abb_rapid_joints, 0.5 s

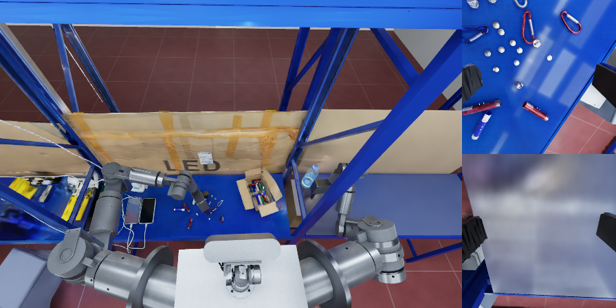R joints 121 -60 -71 -102 11 141 -7, 408 -523 75, -2 1 -100, 2 -100 -1, 96. L joints 6 66 10 -108 -85 75 -41, 360 145 115, -9 -20 -98, -87 -46 17, 96. Camera -128 36 1299, 57 -4 -82, -4 -100 1
T_ROB_R: MoveAbsJ [120.7,-60.3,-71.1,-102.5,11.0,140.9,-7.5], vmax, fine, tool0;
T_ROB_R: g_MoveTo 96.0;
T_ROB_L: MoveAbsJ [5.7,66.0,10.4,-108.2,-85.0,74.6,-41.1], vmax, fine, tool0;
T_ROB_L: g_MoveTo 95.9;

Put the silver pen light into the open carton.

T_ROB_L: MoveAbsJ [-7.0,69.9,33.8,-103.9,-93.4,61.3,-67.9], vmax, fine, tool0;
T_ROB_L: g_MoveTo 96.0;
